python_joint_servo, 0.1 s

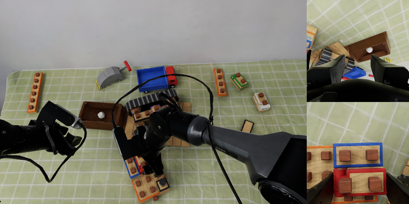R joints 50 113 -78 22 48 -72, 220 66 68, -10 32 -94, 92 39 3, 63. L joints 10 67 -40 -28 46 56, 263 257 155, 42 -26 -87, 54 84 2, 45. Camera 13 -3 711, 54 5 -84, 1 -100 -5
right.servo_j([0.868, 1.979, -1.359, 0.390, 0.838, -1.263])
right.gripper.move(0.063)
left.servo_j([0.168, 1.169, -0.697, -0.487, 0.808, 0.973])
left.gripper.move(0.045)

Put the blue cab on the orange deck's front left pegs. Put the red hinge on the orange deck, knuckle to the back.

right.servo_j([0.868, 1.986, -1.358, 0.385, 0.832, -1.262])
right.gripper.move(0.050)
left.gripper.move(0.046)
